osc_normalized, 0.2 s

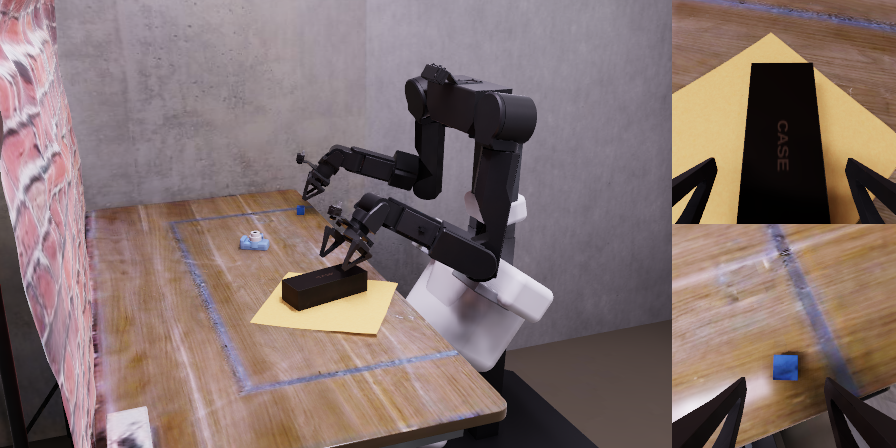R 301 -480 70, 57 -22 -79, -37 -93 -1, 60. L 429 133 96, 70 16 -69, 22 -98 0, 99. Camera 1004 1678 791, -33 -88 -34, -94 35 0

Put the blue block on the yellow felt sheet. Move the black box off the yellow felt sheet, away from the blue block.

[-0.002, 0.000, -0.002, 0.000, 0.000, 0.000, -0.23, -0.003, 0.003, -0.003, 0.000, 0.000, 0.000, -0.98]
